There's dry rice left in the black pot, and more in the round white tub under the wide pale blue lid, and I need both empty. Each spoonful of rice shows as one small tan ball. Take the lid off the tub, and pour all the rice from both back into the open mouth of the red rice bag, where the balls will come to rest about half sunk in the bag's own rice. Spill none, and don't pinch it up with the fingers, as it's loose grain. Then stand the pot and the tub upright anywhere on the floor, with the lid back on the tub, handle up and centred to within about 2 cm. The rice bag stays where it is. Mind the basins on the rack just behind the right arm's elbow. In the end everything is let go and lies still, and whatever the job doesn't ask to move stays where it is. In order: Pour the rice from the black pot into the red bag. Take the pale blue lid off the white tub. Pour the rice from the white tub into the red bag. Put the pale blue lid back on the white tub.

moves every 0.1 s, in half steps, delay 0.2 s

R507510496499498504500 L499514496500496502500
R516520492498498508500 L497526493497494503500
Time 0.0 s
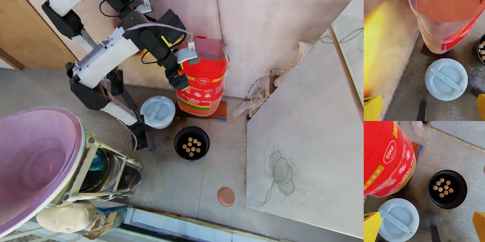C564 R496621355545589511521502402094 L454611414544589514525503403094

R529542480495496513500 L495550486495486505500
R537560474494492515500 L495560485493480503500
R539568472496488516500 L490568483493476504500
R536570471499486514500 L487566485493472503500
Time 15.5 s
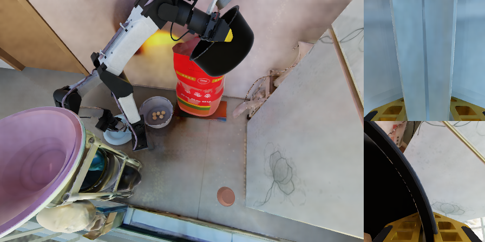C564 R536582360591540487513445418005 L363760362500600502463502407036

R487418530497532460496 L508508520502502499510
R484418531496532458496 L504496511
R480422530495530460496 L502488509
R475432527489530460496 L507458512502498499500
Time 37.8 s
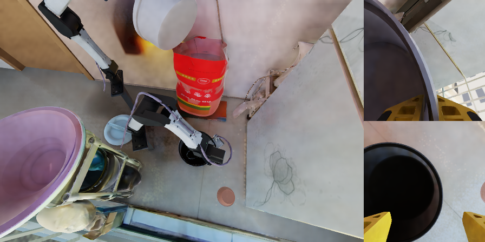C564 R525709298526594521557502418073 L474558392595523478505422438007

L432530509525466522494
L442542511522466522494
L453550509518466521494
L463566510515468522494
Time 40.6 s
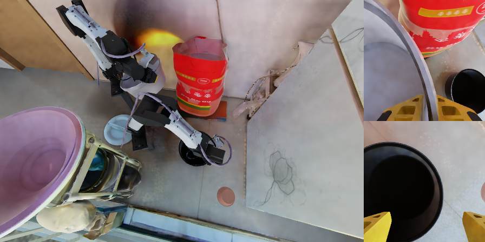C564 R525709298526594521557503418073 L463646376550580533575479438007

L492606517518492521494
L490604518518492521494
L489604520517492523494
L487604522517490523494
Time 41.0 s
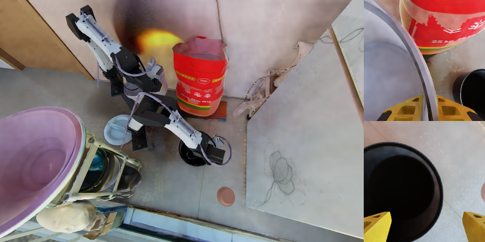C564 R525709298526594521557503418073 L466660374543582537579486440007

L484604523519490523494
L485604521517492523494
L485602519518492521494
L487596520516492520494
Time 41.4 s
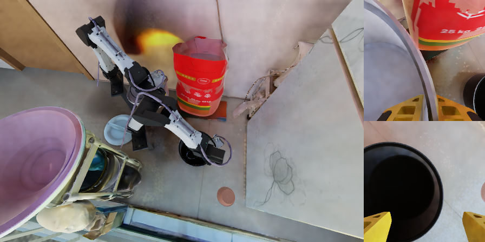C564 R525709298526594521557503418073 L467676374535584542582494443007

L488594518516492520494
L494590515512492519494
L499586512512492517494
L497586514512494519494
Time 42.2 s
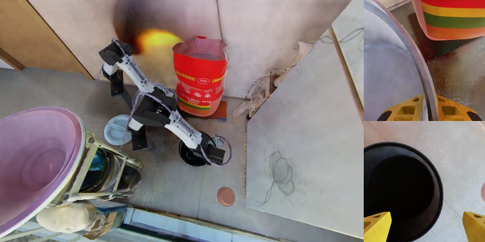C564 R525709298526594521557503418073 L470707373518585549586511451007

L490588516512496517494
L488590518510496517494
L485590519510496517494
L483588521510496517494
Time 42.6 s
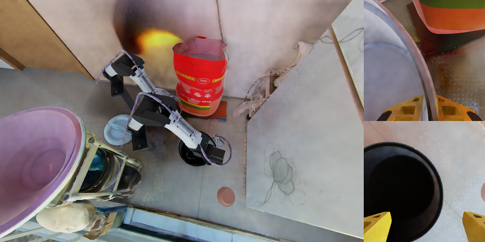C564 R525709298526594521557503418073 L472721373512585551587516453007

L480582522511498515494
L476570521509500513494
L476558521510500511494
L476548521510500511494
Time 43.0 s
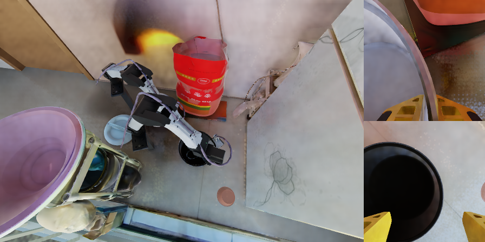C564 R525709298526594521557503418073 L473735373508585552587519455007

L476536521510500511494
L476532523510500511494
L476528523510500511494
L474528525510502511494
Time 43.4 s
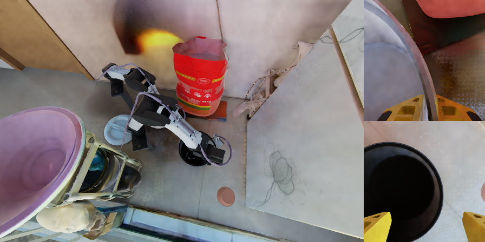C564 R525709298526594521557503418073 L473741373507585552587520455007

L472524524510502511494
L472524524510502511494
L474524525510500511494
L474524525510500511494
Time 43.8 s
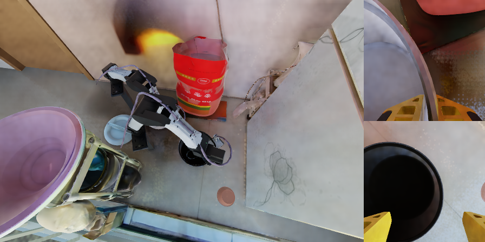C564 R525709298526594521557503418073 L473744373508585552587519455007

L472520524512500511494
L472514524510502511494
L472510524510502511494
L471508526512502511494
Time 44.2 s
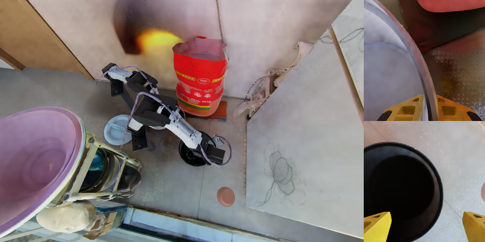C564 R525709298526594521557503418073 L474746372507585552587519456007

L469508526512502511494
L469508526512502511494
L474506525510502511494
L479504520508502508494
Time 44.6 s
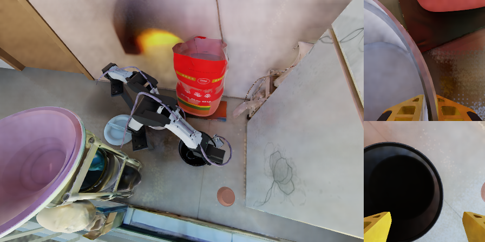C564 R525709298526594521557503418073 L473746373507585552587521456007

L484502515507502506494
L489502514505502503494
L491502510
L497500505
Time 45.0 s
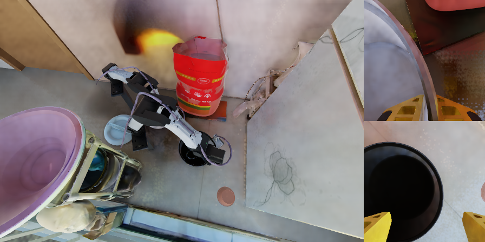C564 R525709298526594521557503418073 L471747375504584554587524456007

hold
hold
hold
L502500499500500500540
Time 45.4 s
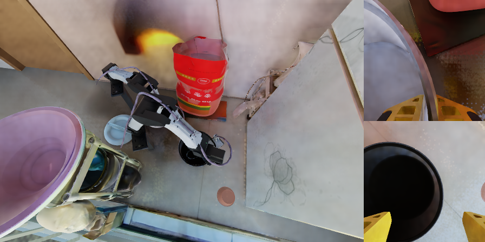C564 R525709298526594521558503418073 L470747376504583556586525456007

L502500499500500500540
L503500497498498500540
L503502495498498500529
L503502495498498500519
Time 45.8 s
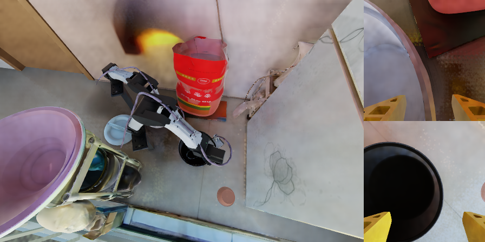C564 R525709298526594521558503418073 L470747376504582557586526455054

L503502495497498497506
L504502493
L504502493
L503500495
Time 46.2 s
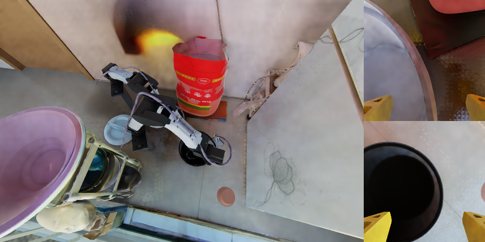C564 R525709298526594521558503418073 L470747376504582557585527456073

L503498495
L503496495
L505480495
L508466494
L513444491
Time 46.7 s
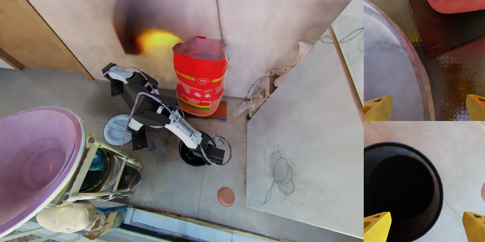C564 R525709298526594521558503418073 L470747376504583556586526455073

L517422488
L510414486490504498500
L496416491486508497500
L467430502479518503500
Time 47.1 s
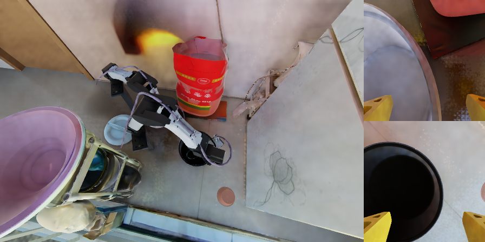C564 R525709298526594521558503418073 L470741376503582557585528456073

L447442508475526509500
L431446512474534512500
L428450510472538514500
L422454508472540516500
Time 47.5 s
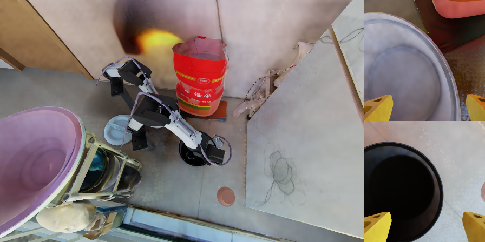C564 R525709298526594521558503418073 L462733379508588547581522445073

L421458506472540516500
L419462503472542514500
L416464501474542514500
L415466496476542513500
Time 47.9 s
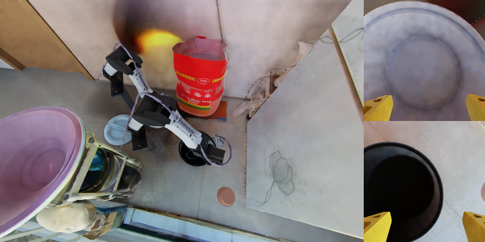C564 R525709298526594521558503418073 L449727382510594533568518429073

L414468490476542513500
L412472481479542511500
L411476477481542510500
L413478475482540508500
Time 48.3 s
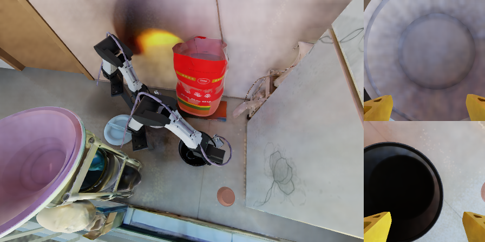C564 R525709298526594521558503418073 L434723384509597522553514416073

L414482473484536508500
L412486471487534509500
L413490467488534507500
L414496465490532508500
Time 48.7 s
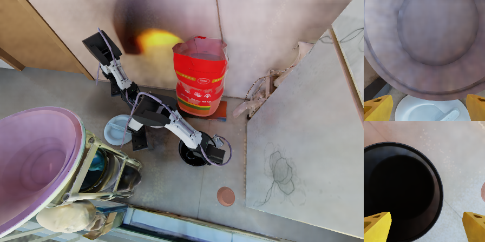C564 R525709298526594521558503418073 L420721381509598515533511406073

L416500466492528506500
L417504468492524506500
L416514474494522509500
L412524481500520510500
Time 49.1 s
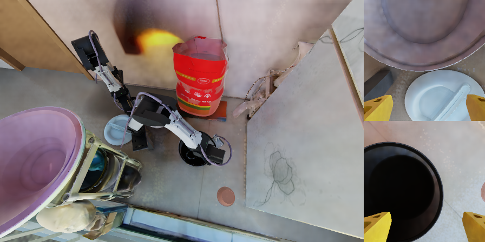C564 R525709298526594521558503418073 L406721374510599510512509401073

L412528489503520513500
L415532484499520512500
L420534473495520511500
L420534473497520512500
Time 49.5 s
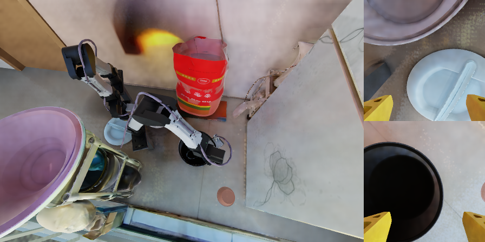C564 R525709298526594521558503418073 L393726372508599510495510401073

L421536479500520510500
L421536479497520512500
L424534484497520512500
L445524491498512510500
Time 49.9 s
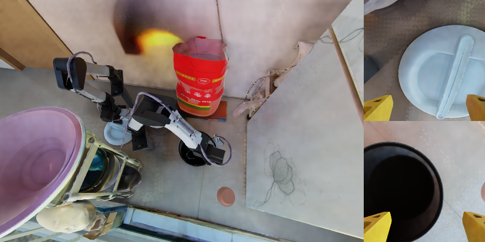C564 R525709298526594521558503418073 L380732368506600507479509403073

L452520493498510508500
L458516494499508506500
L458516494499510506500
L462514495498508508500
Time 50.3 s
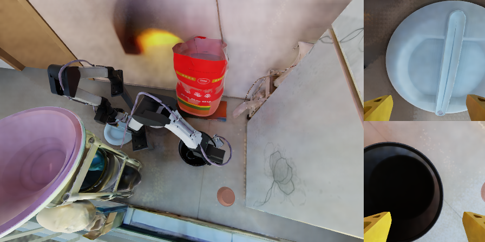C564 R525709298526594521558503418073 L373737366505600506470507405073

L468512496500506508500
L473508500501504506500
L473508500501504506500
L473508502501506506500
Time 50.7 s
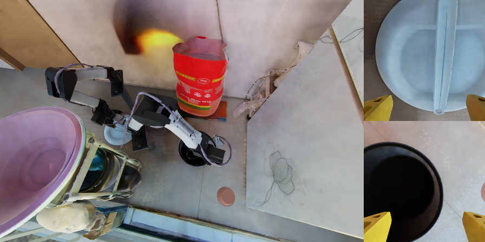C564 R525709298526594521558503418073 L369739365504600505466506406073

L477506501501504506500
L479504501501504506500
L482502500
L484502500
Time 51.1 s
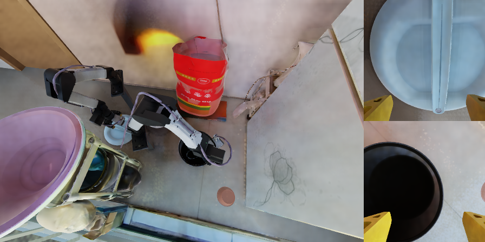C564 R525709298526594521558503418073 L367740365503600505463506407073

L485500501
L489500504
L488500505
L488500505
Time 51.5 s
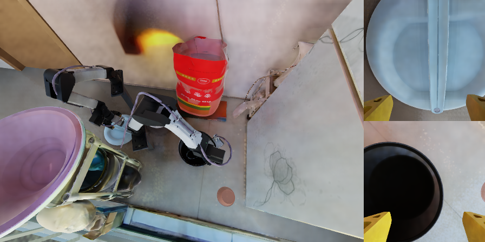C564 R525709298526594521558503418073 L366741365503600505462505408073

L489498504
L491498502
L495498503
hold
hold
